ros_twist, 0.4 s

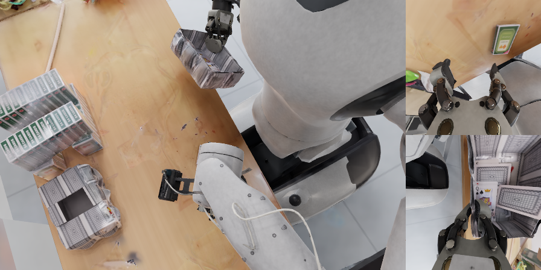R 42 -268 100, 47 65 -60, 81 -6 58, 7. L 251 96 111, -4 -6 -100, -61 -79 7, 81. Camera 336 195 852, -16 -31 -94, -88 47 0

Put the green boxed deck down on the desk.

right_twist: {linear: {x: 0.080, y: -0.004, z: -0.023}, angular: {x: -0.20, y: 0.71, z: -0.01}}
right_gripper: {position: 0.000}
left_twist: {linear: {x: -0.001, y: -0.001, z: 0.000}, angular: {x: 0.00, y: 0.00, z: 0.00}}
left_gripper: {position: 0.082}
